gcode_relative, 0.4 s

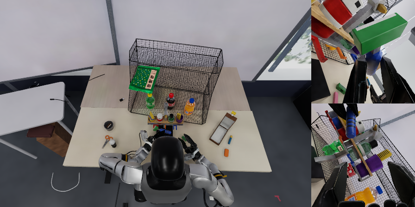R 217 -104 132, 75 61 27, 2 -43 90, 53. L 245 5 152, 71 -69 17, -51 -33 79, 17. Camera -150 38 1027, 55 1 -83, 0 -100 -1

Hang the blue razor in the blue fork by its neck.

T1 G91 G1 X10.9 Y-97.1 Z7.3 A9.7 B15.3 C-22.6 S53.3
T2 G91 G1 X-27.2 Y-63.1 Z-36.7 A21.2 B-6.6 C-13.0 S0.0
